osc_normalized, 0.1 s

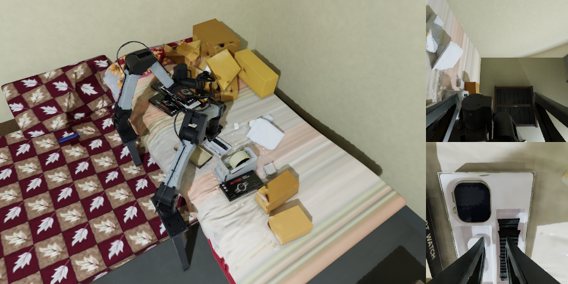R 398 35 44, -6 11 -99, 96 28 -3, 29. L 492 176 265, 67 -74 -2, 2 -1 100, 98. Camera -81 -777 1150, 33 55 -77, 86 -52 0

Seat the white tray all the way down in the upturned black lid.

[0.000, 0.001, 0.003, 0.000, 0.000, 0.000, 0.42, 0.000, 0.000, 0.000, 0.000, 0.000, 0.000, -1.00]
